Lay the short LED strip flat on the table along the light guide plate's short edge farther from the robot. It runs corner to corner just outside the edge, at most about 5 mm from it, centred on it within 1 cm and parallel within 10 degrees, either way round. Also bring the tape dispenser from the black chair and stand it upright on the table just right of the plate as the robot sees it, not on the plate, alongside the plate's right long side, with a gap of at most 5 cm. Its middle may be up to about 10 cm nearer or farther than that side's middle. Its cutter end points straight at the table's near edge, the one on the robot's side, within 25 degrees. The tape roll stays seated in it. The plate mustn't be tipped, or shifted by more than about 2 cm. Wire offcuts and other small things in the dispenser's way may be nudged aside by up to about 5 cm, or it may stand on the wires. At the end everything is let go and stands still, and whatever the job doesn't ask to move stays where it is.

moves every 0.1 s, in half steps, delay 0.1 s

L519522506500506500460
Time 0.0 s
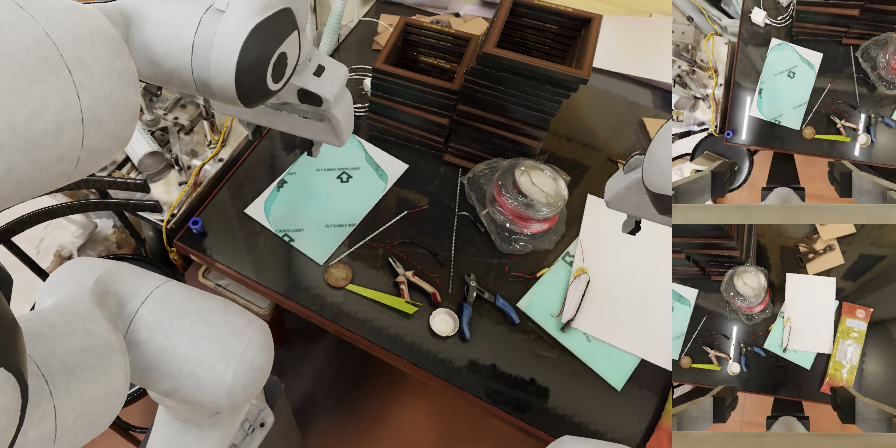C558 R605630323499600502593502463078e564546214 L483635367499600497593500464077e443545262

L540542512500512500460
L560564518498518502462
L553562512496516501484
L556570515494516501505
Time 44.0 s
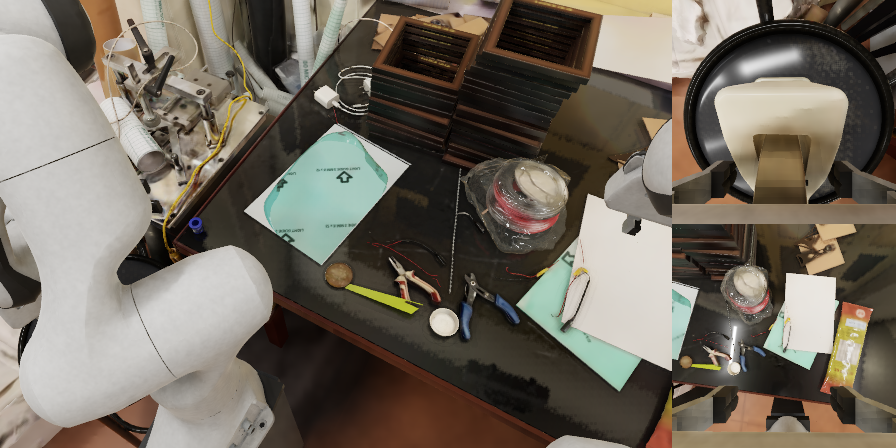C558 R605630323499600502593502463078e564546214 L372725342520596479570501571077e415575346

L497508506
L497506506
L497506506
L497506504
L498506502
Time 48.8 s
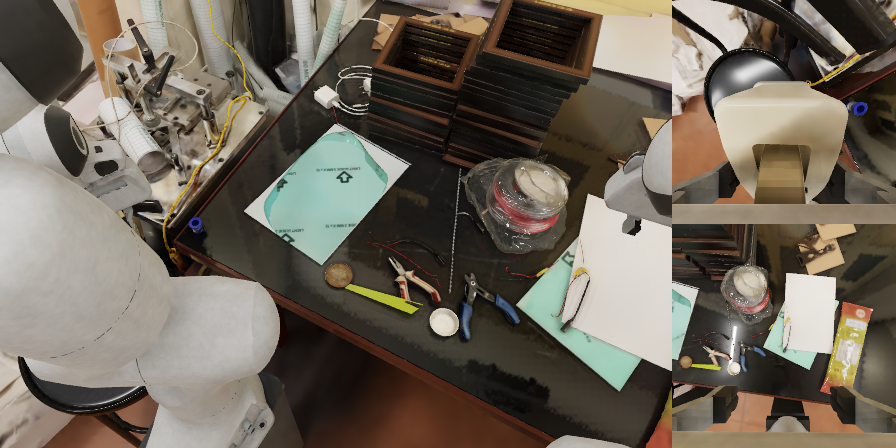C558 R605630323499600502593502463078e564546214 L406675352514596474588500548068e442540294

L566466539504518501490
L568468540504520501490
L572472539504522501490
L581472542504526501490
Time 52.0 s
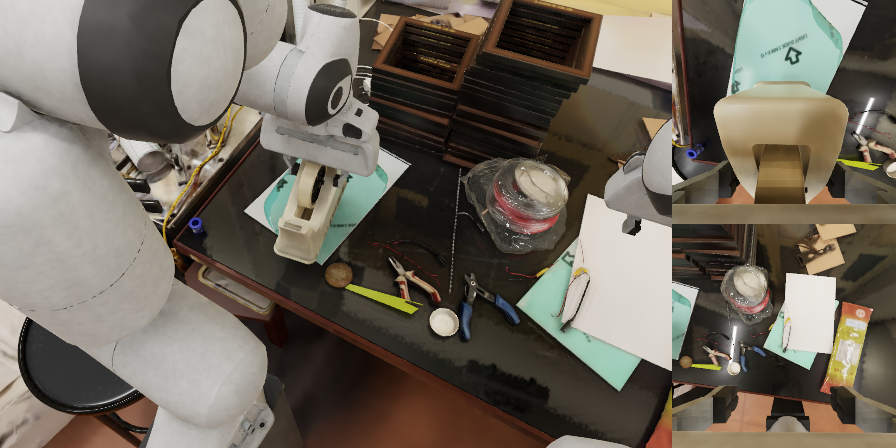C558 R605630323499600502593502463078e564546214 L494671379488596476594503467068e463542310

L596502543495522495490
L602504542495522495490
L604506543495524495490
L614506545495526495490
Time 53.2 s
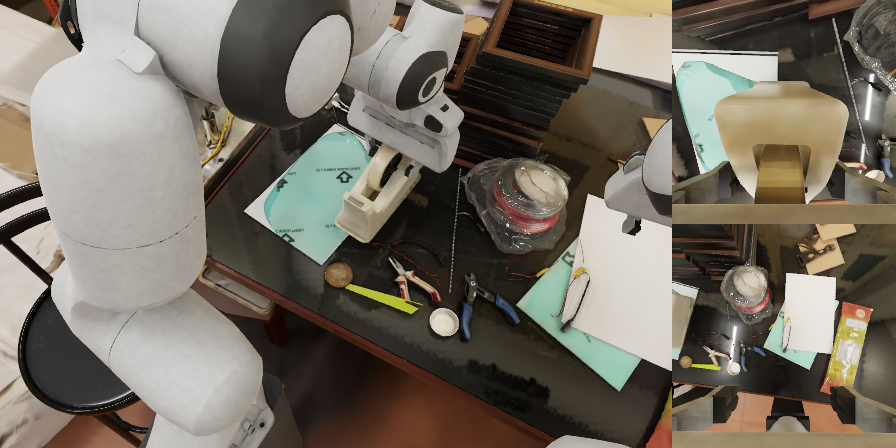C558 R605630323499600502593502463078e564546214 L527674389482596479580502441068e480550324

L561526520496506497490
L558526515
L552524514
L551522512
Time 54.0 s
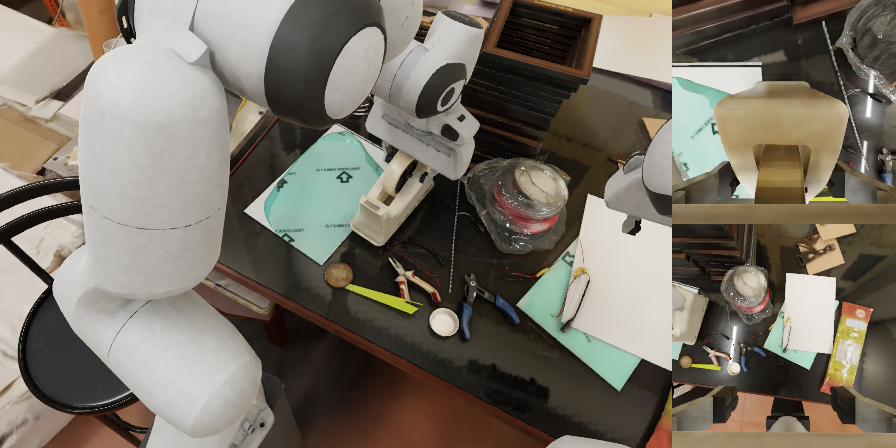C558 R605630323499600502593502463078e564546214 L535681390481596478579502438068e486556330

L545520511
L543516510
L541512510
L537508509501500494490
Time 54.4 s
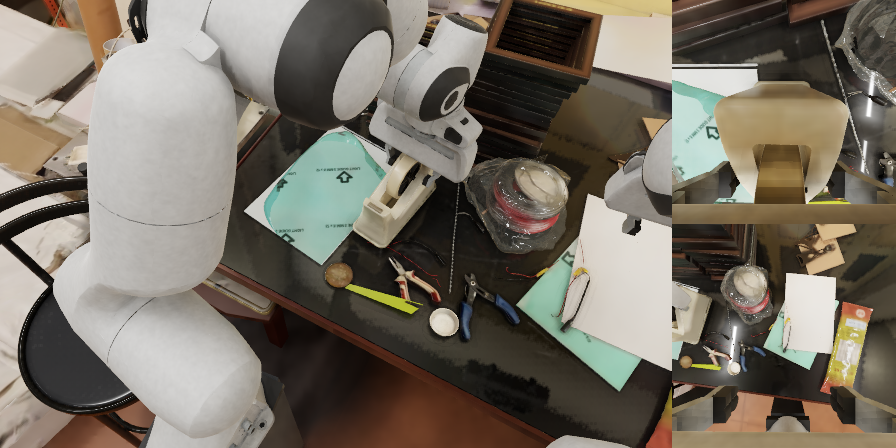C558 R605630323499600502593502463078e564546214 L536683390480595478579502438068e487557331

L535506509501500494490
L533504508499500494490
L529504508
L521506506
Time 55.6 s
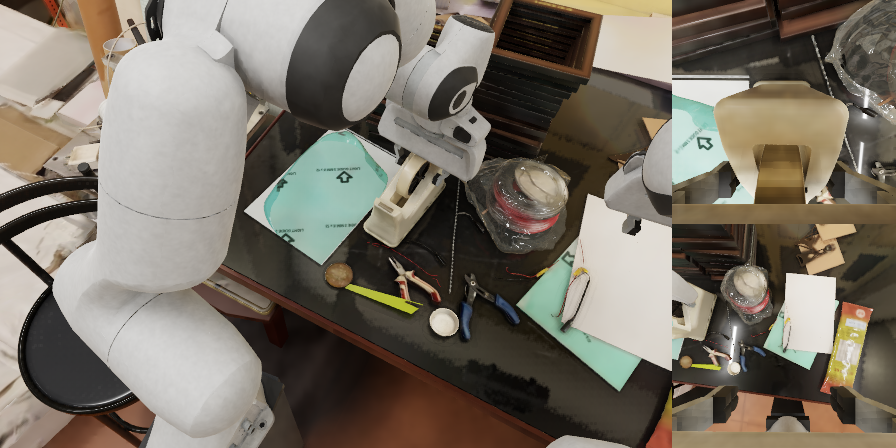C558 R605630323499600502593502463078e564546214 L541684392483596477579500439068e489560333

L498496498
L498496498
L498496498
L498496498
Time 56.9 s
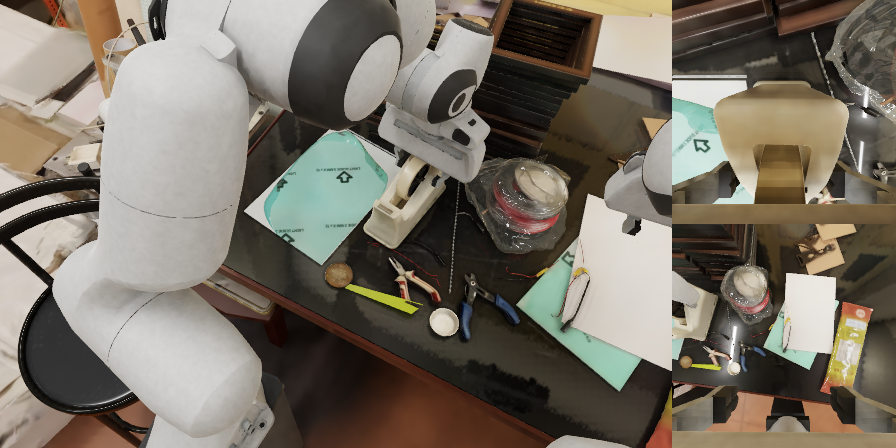C558 R605630323499600502593502463078e564546214 L541686392483596477579499438068e489560334

L504524503
L504524503
L504524503
L504524503
L504524503
L504524503
L504524503
L502522502
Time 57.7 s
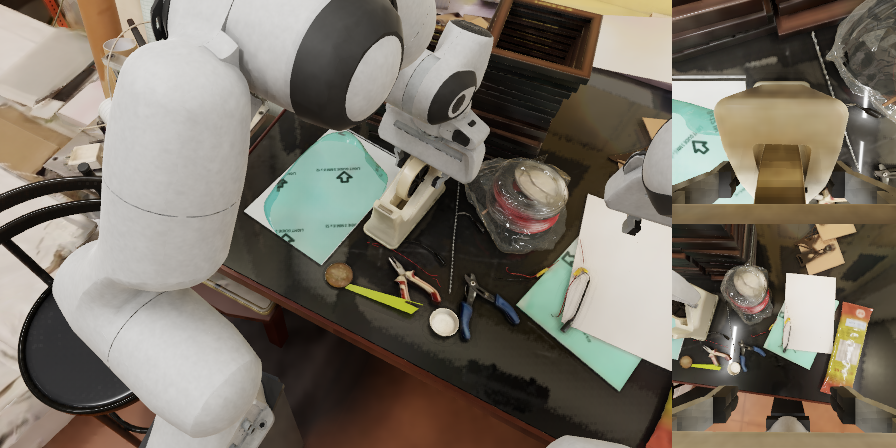C558 R605630323499600502593502463078e564546214 L541686392483596477579499438068e490561334

L502520502
L502518500
L502518500502500500514
L502518500502500500511
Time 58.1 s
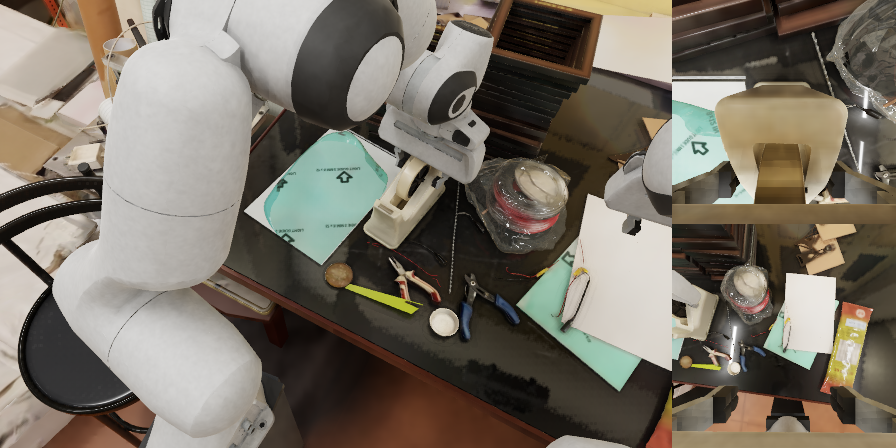C558 R605630323499600502593502463078e564546214 L541687392483596477579499438068e490561334

L502518500502500500510
L498518498
L495518495
L495516495
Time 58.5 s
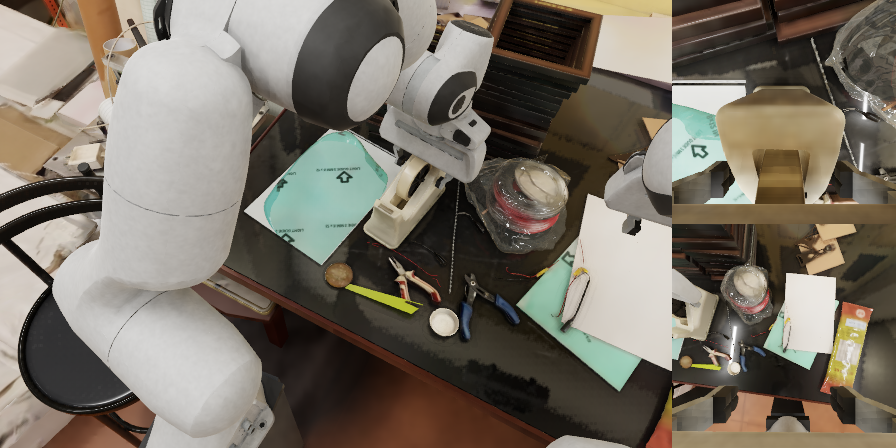C558 R605630323499600502593502463078e564546214 L542687393484596478579499438078e490561334

L495516495
L497490495
L496462497
L495428495
L492394490
L485362483
L478342477
L476374477
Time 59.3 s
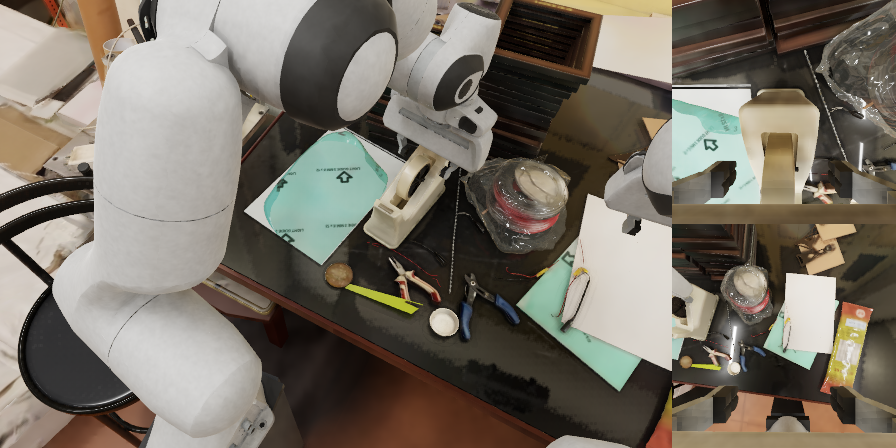C558 R605630323499600502593502463078e564546214 L543677393484596478578499438078e488558331

L476412477
L478452477
L476476477
L478484477
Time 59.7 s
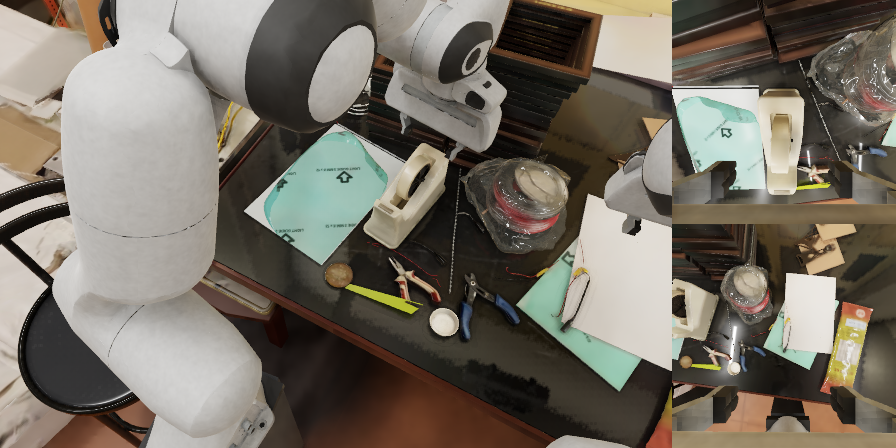C558 R605630323499600502593502463078e564546214 L543666393485597479578499438078e484553327

L480482480
L483480484
L488480489
L491484494
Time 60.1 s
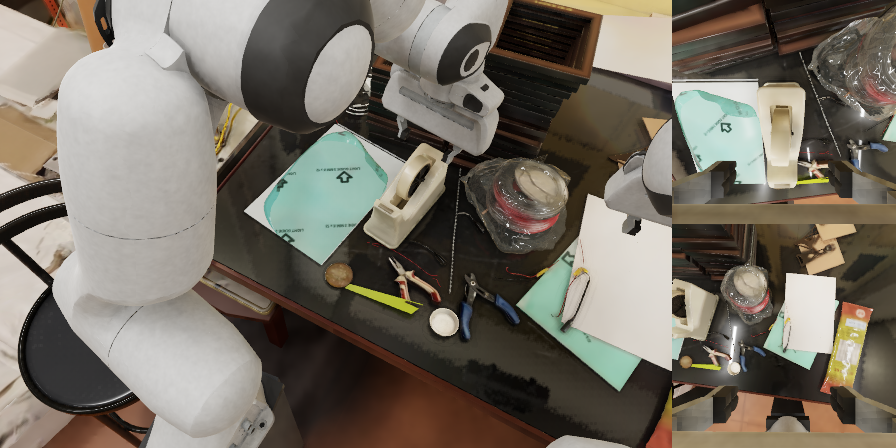C558 R605630323499600502593502463078e564546214 L541666391483596478578499438078e483552326

L494492497
hold
L500504502
L501506504
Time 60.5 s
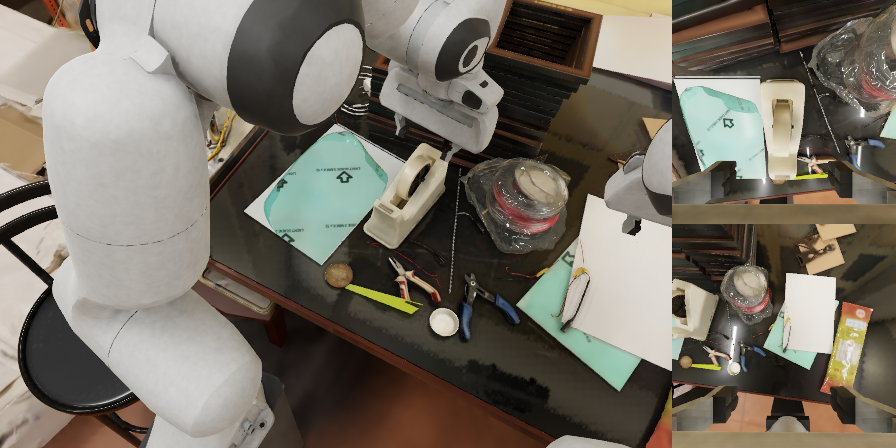C558 R605630323499600502593502463078e564546214 L540663390483596478579500438078e482551324

L503504505
L503504505
L503504505
L503504505
L503504505
L503504505
L503504505
L503504505
L503502505
L505502505
L505500505
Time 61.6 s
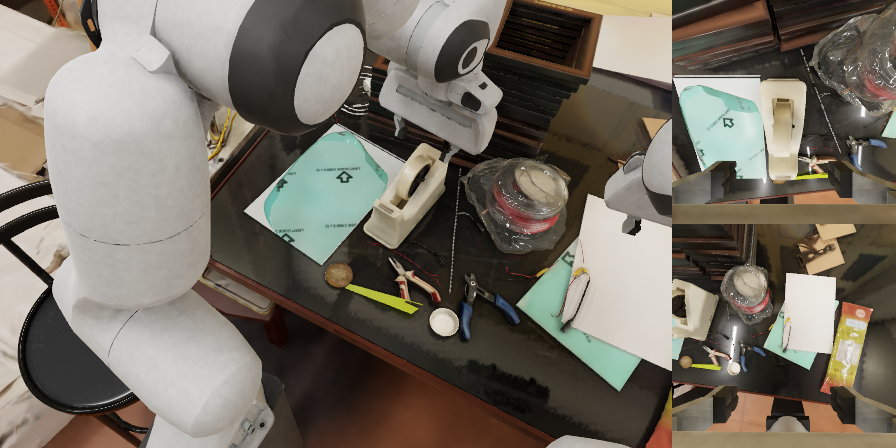C558 R605630323499600502593502463078e564546214 L540664390482596478579500438078e482551324

L504500503
hold
hold
hold
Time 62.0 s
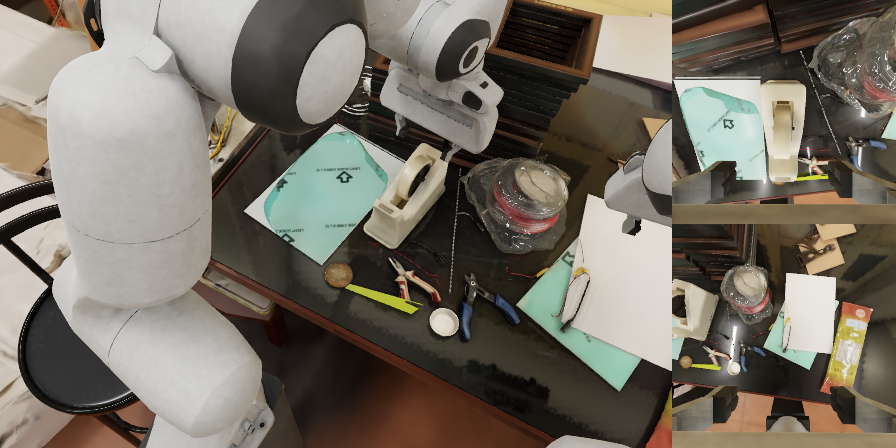C558 R605630323499600502593502463078e564546214 L540664391483596478579500438078e482552325

hold
hold
hold
hold
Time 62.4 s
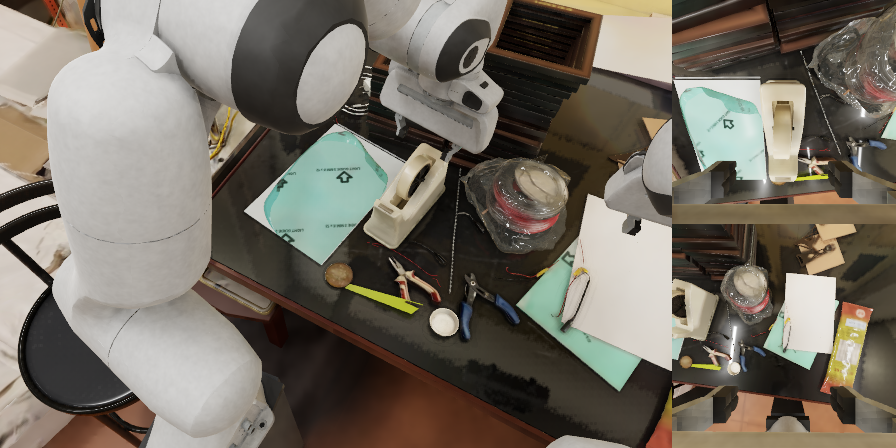C558 R605630323499600502593502463078e564546214 L540664391483596478579500438078e482552325

hold
hold
hold
hold
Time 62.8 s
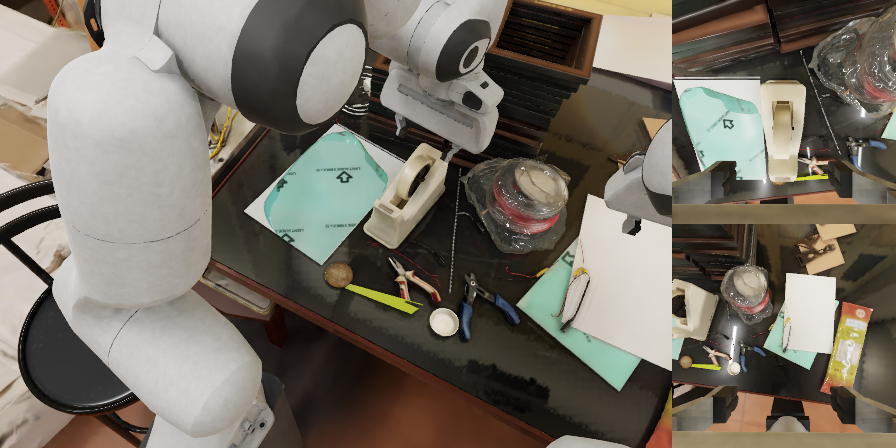C558 R605630323499600502593502463078e564546214 L540664391483596478579500438078e482552325

hold
hold
hold
hold
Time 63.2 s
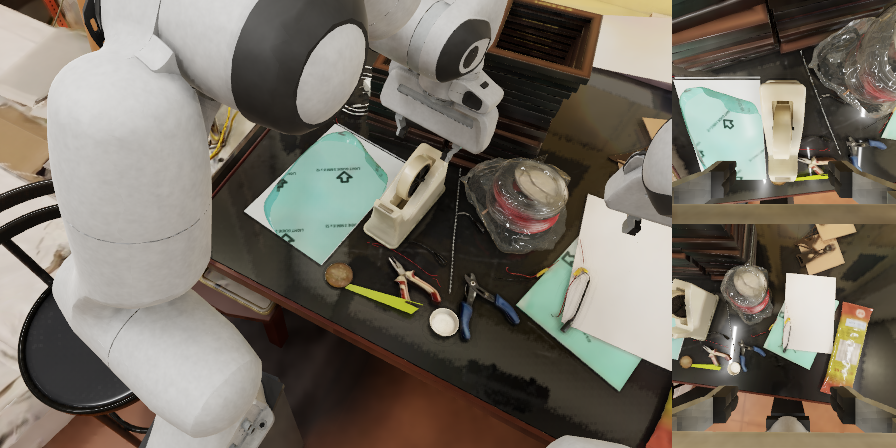C558 R605630323499600502593502463078e564546214 L540664391483596478579500438078e482552325

done
